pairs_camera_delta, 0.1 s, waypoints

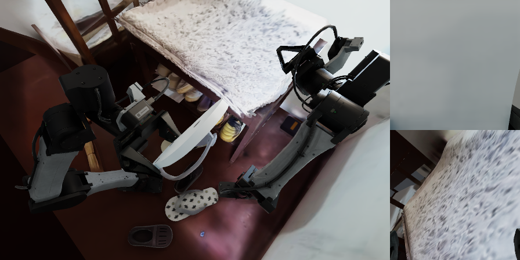R 248 -184 473, -35 -74 58, 70 21 69, 98. L -46 50 343, 84 51 -19, -51 62 -60, 79. Camera 871, 2 -47 -88

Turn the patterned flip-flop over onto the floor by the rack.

R: position x=-16 y=+4 z=-12 rotation rx=+0.4 ry=+0.5 rz=+0.7 | L: position x=-7 y=-18 z=-17 rotation rx=-4.8 ry=-1.9 rz=-2.8 grip=-40
